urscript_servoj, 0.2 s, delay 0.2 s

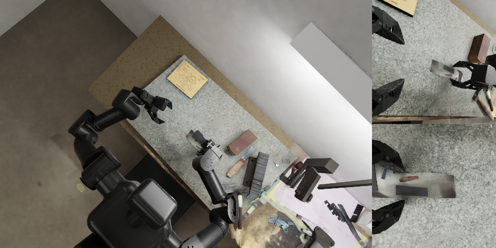R joints -47 -18 72 -99 28 73 77, 402 -5 5, 0 17 -99, 100 -2 -1, 62. L joints 3 48 6 -127 -8 45 -84, 380 260 130, 17 -55 -82, -96 -29 0, 78. Camera 257 18 1407, 12 11 -99, 71 -71 1
servoj([-0.8264, -0.3057, 1.2561, -1.7332, 0.4875, 1.2711, 1.3362]) # right
rq_move(87) # right
servoj([0.0529, 0.8370, 0.0982, -2.2096, -0.1456, 0.7851, -1.4657]) # left
rq_move(46) # left

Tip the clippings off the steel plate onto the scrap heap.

servoj([-0.8460, -0.3136, 1.2663, -1.7588, 0.4888, 1.2913, 1.3652]) # right
rq_move(147) # right
rq_move(44) # left
